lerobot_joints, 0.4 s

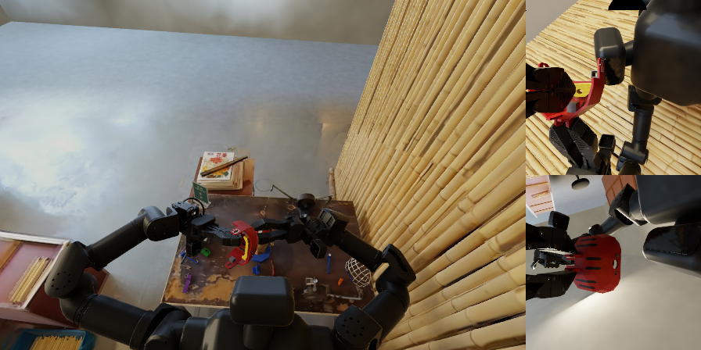R joints -66 -53 71 -107 -25 -57 20, 286 32 539, -31 90 30, 43 -15 89, 29. L joints 45 106 58 -122 -55 -23 71, 244 77 563, -45 -83 32, 71 -55 -44, 0. Camera -99 -3 1261, 66 1 -75, 5 -100 2
{"right_j1.pos": -66.2, "right_j2.pos": -52.6, "right_j3.pos": 70.8, "right_j4.pos": -107.0, "right_j5.pos": -24.9, "right_j6.pos": -57.4, "right_j7.pos": 19.7, "right_grip.pos": 26, "left_j1.pos": 45.4, "left_j2.pos": 105.6, "left_j3.pos": 57.7, "left_j4.pos": -122.2, "left_j5.pos": -54.5, "left_j6.pos": -23.0, "left_j7.pos": 70.9, "left_grip.pos": 0}

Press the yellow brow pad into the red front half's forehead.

{"right_j1.pos": -66.2, "right_j2.pos": -52.6, "right_j3.pos": 70.8, "right_j4.pos": -107.0, "right_j5.pos": -24.9, "right_j6.pos": -57.4, "right_j7.pos": 19.7, "right_grip.pos": 0, "left_j1.pos": 43.3, "left_j2.pos": 109.7, "left_j3.pos": 59.4, "left_j4.pos": -120.2, "left_j5.pos": -55.8, "left_j6.pos": -25.2, "left_j7.pos": 71.4, "left_grip.pos": 0}
